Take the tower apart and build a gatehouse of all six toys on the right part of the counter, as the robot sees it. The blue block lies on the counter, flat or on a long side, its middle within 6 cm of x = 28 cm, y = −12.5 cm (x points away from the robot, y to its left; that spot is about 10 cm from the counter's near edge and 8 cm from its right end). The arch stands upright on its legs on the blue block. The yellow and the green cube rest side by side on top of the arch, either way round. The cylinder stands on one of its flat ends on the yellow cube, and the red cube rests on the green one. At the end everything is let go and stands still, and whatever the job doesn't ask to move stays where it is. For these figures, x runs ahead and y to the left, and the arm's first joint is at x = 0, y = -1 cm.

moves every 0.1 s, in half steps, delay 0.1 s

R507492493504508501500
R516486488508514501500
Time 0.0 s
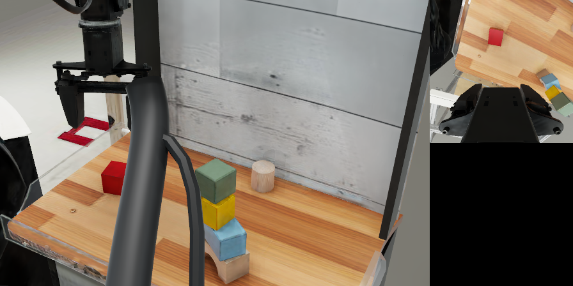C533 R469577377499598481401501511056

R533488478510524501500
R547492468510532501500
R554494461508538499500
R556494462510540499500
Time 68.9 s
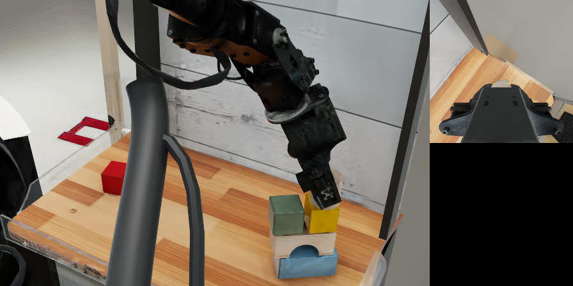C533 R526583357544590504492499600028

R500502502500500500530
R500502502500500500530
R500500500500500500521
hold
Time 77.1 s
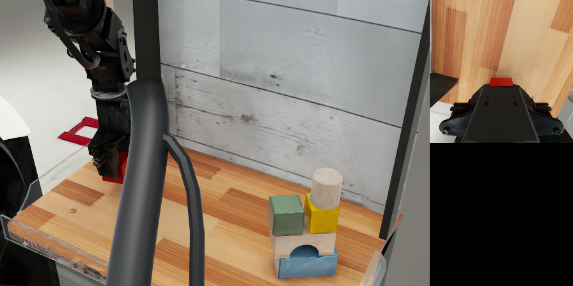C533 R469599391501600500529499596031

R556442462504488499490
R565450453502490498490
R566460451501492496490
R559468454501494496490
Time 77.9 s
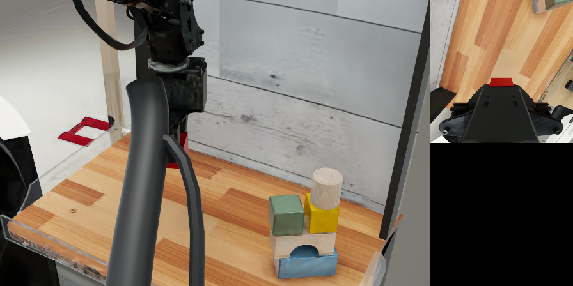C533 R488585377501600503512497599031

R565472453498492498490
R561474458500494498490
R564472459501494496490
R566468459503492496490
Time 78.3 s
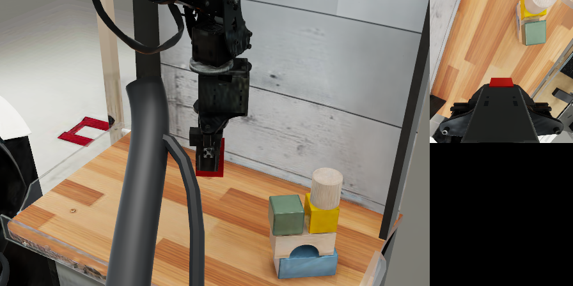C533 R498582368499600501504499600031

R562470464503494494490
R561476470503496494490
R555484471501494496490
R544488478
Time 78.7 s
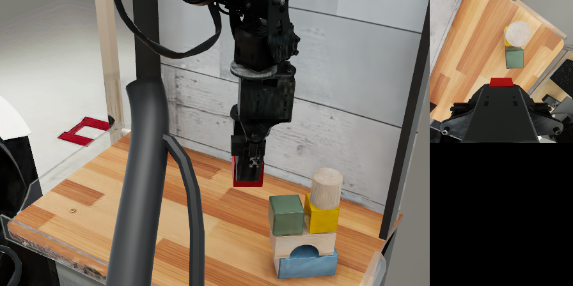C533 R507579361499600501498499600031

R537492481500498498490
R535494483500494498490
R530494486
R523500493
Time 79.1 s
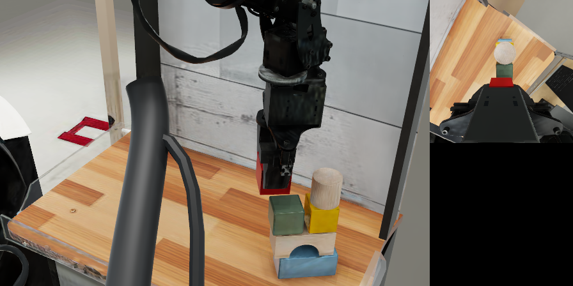C533 R512579357499600501494499600031

R519504497
R518506499
R514502498
R512502500
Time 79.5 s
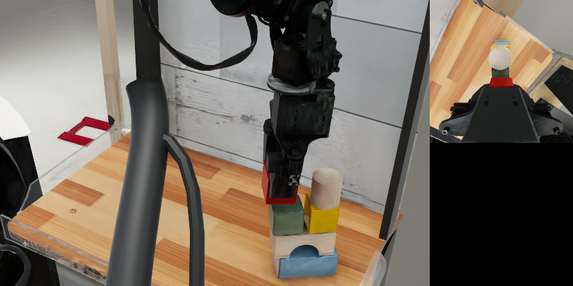C533 R514580356498600500494500600031

R510506497501498496490
R508510497
R508506497
R507502497
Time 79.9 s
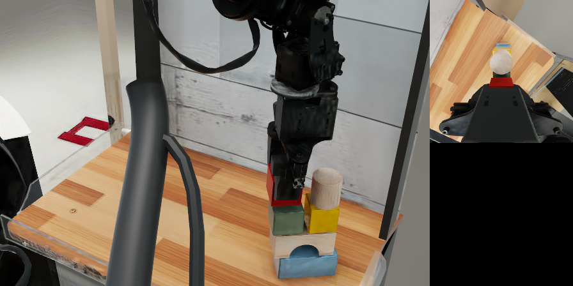C533 R515581357499600501494499600031

R507500497
R507498497
R507498497
R505500497
R504500499
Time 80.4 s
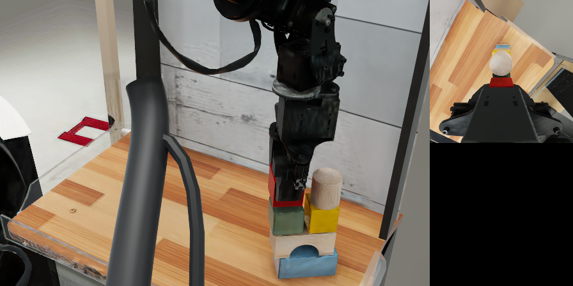C533 R515581356500600502494498600031

hold
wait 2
R500504500
R498508500
R500510500
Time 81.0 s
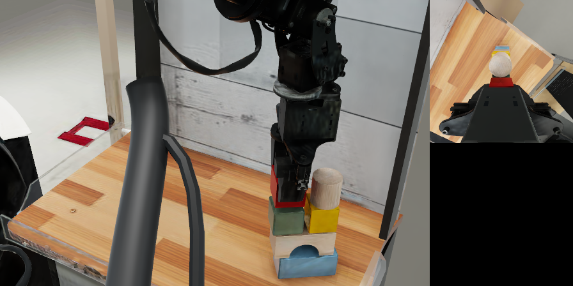C533 R516582357501600502494498600031

R498514498
R496510497
R496506497
R498502498
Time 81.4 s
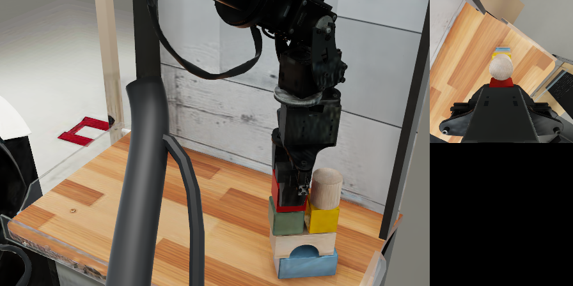C533 R516583357501600502494498600031

R496502499
R496502499
R496502497
hold
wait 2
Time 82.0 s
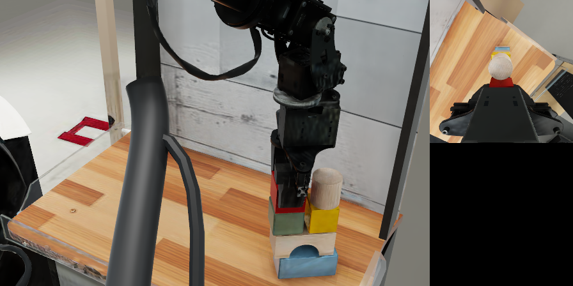C533 R516583356501600501494499600031

hold
R500500500500502500527
R500502500500502500527
R500500500500500500519
hold
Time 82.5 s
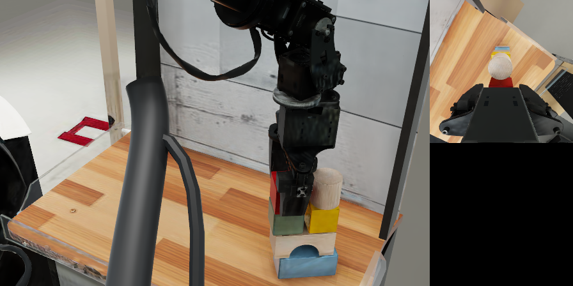C533 R516583356500600501494499600054

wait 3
R501466510505498495500
R503434521508496489500
R502426516505498493500
R499422508503500494500
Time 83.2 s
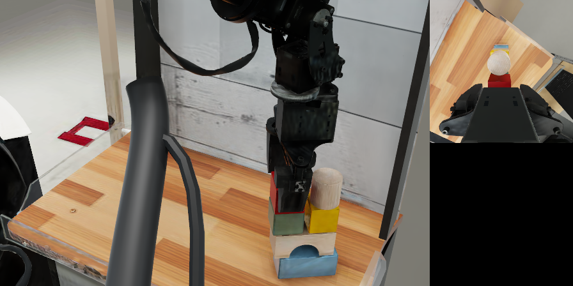C533 R515580356501600501493499600055

R491440509503500496500
R485456508502500500500
R483470508
R486480510500500500500
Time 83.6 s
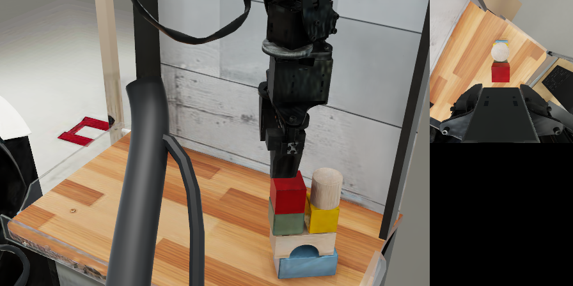C533 R512572356500600501494500600055

R489486508
R487488508
R485488506
R485488506500498500500
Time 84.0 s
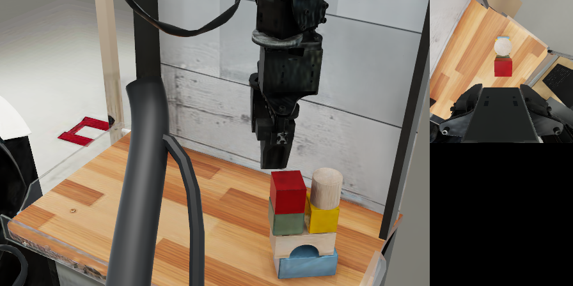C533 R510570357500600501494499600055

R491490505
R496492501
R498492502
R498494502
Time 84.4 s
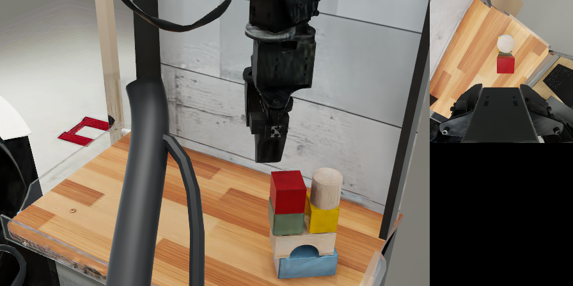C533 R509569358501600501493499600055

R498494502
R498494502
R498494502
R500496502
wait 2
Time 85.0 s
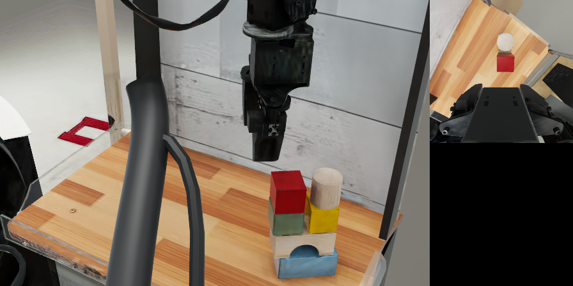C533 R509569358500600501493499600055

hold
hold
hold
hold
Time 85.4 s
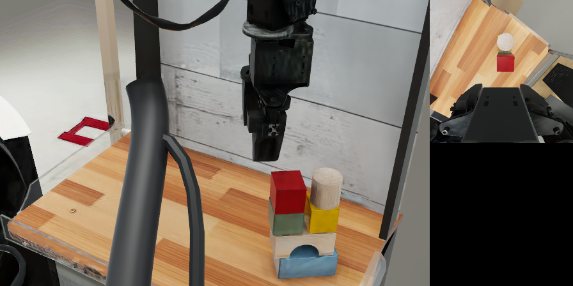C533 R509569358500600501493499600055

hold
hold
hold
hold
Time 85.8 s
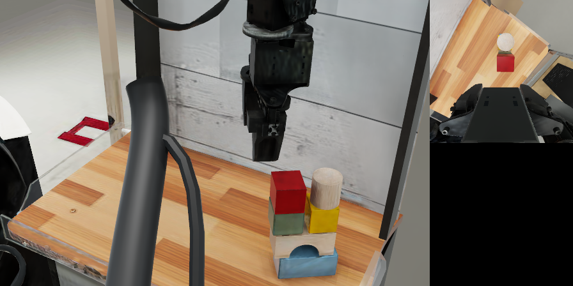C533 R509569358500600501493499600055

hold
hold
hold
hold
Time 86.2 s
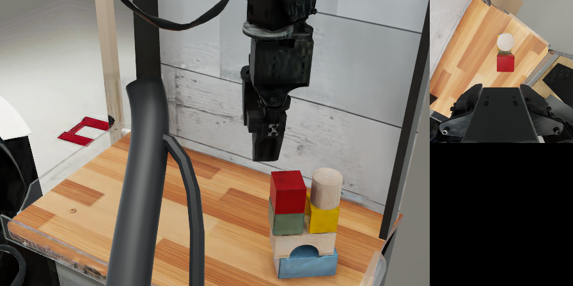C533 R509569358500600501493499600055

done
